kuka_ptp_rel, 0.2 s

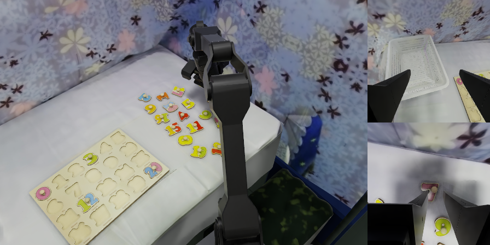R joints -30 132 107 -53 14 43, 406 -513 40, 6 -32 -95, -97 -26 3, 25. L joints 0 70 73 -43 1 0, 353 231 289, 77 -1 -64, 0 -100 1, 86. Camera -126 -18 698, 55 -38 -74, -60 -80 -3

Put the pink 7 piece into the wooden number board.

R: PTP_REL {A1 -0.28, A2 0.02, A3 -0.73, A4 1.42, A5 0.09, A6 -0.37}
R: GRIP(25.9)
